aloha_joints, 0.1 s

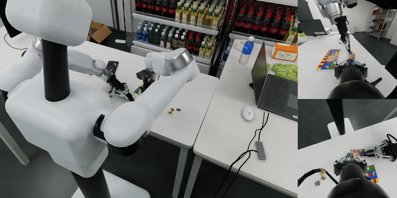R joints 32 80 -100 64 22 29 -63, 471 -23 14, -25 8 -97, 31 95 0, 14. L joints -16 -53 95 -63 -68 -26 53, 486 57 9, -12 -86 -50, -99 14 0, 8. Camera -308 -466 978, 62 32 -71, 46 -89 0
[-0.271, -0.929, 1.650, -1.104, -1.179, -0.456, 0.925, 0.09, 0.564, 1.394, -1.746, 1.114, 0.392, 0.499, -1.100, 0.16]

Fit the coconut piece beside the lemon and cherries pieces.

[-0.271, -0.929, 1.650, -1.104, -1.179, -0.456, 0.925, 0.09, 0.545, 1.377, -1.700, 1.115, 0.362, 0.493, -1.121, 0.13]
